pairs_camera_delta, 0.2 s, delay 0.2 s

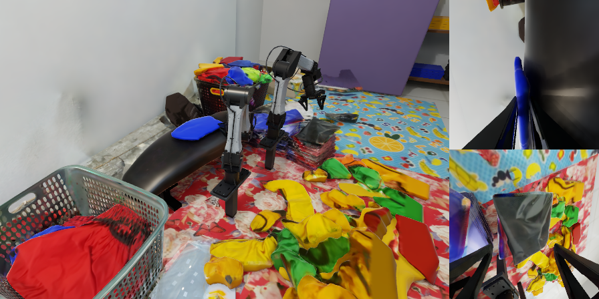R 516 -240 1500, 32 89 32, 60 7 -79, 98. L -21 -123 1362, -73 -24 64, 10 89 44, 21. Camera 957, 0 -83 -56

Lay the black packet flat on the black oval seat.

L: position x=+1 y=-29 z=-7 rotation rx=+0.3 ry=+1.7 rz=+0.0 grip=-21
